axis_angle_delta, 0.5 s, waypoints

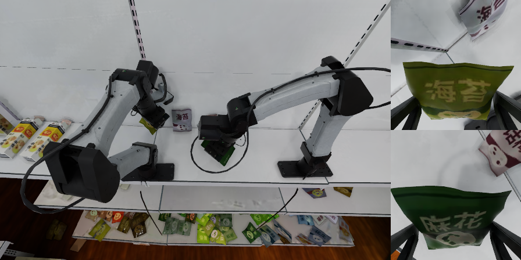R 67 36 80, 39 8 -92, 72 -64 25, 90. L 153 290 147, 40 0 -92, -60 -76 -25, 86. Camera -334 150 617, 67 -4 -74, -3 -100 2

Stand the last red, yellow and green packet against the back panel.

right position: 7.1 -13.1 2.0; rotation: 0.51 -0.42 -0.75 43.5; gripper: 8.7
left position: 0.6 -8.0 -0.3; rotation: -0.60 -0.54 0.59 15.2; gripper: 8.2
